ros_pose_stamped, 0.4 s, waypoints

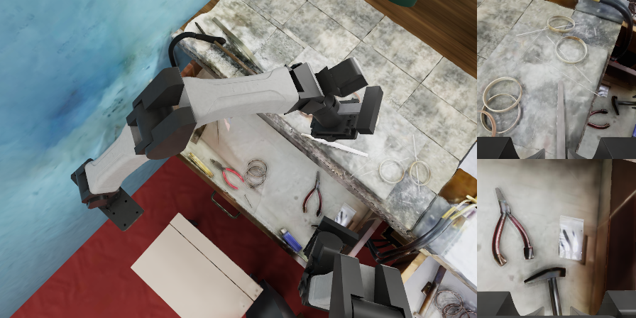R 288 -195 -164, 64 4 -77, 20 -97 11, 31. L 474 -4 48, 26 -59 -76, -91 -41 0, 27. Camera 149 -7 755, 18 17 -97, 68 -74 -1
right_pose: {position: {x: 0.2882, y: -0.1952, z: -0.1641}, orientation: {x: 0.934, y: 0.114, z: 0.338, w: 0.019}}
right_gripper: {position: 0.0310}
left_pose: {position: {x: 0.4741, y: -0.0044, z: 0.0477}, orientation: {x: 0.788, y: -0.511, z: 0.289, w: 0.187}}
left_gripper: {position: 0.0271}

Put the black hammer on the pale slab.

right_pose: {position: {x: 0.2994, y: -0.1904, z: -0.1893}, orientation: {x: 0.931, y: 0.120, z: 0.344, w: 0.012}}
right_gripper: {position: 0.0307}
left_pose: {position: {x: 0.4795, y: -0.0221, z: 0.0208}, orientation: {x: 0.787, y: -0.511, z: 0.291, w: 0.186}}
left_gripper: {position: 0.0282}
